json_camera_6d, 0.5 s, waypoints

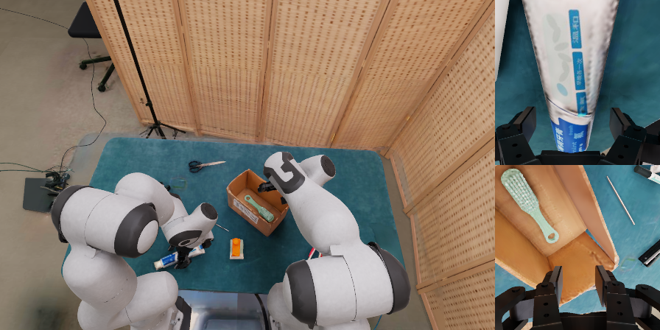R 69 91 1167, -52 27 81, -83 6 -56, 32. L -290 366 1205, -50 65 58, 44 76 -48, 68. Camera 1245, 2 -54 -84
{"right": {"position": [0.069, 0.091, 1.167], "rotation": [0.204, 0.960, -0.192, -0.828, 0.064, -0.557], "gripper": 0.032}, "left": {"position": [-0.290, 0.366, 1.205], "rotation": [0.750, -0.013, 0.662, 0.436, 0.761, -0.479], "gripper": 0.068}}

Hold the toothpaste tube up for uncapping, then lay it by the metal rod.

{"right": {"position": [0.069, 0.091, 1.167], "rotation": [0.204, 0.960, -0.192, -0.828, 0.064, -0.557], "gripper": 0.056}, "left": {"position": [-0.290, 0.366, 1.205], "rotation": [0.751, -0.011, 0.661, 0.433, 0.763, -0.480], "gripper": 0.024}}
